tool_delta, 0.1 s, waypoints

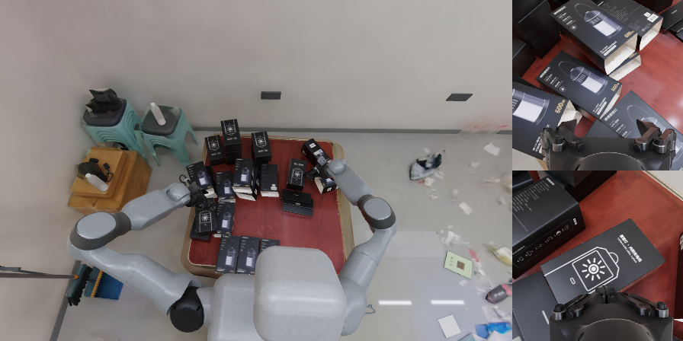R 308 1289 665, -35 88 31, 66 0 75, 0. L -192 1196 477, 38 87 33, 66 0 -75, 89. Camera 1368, 2 88 48, 100 -2 0

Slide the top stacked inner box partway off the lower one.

R496503500500500500501 L497500505500500499500
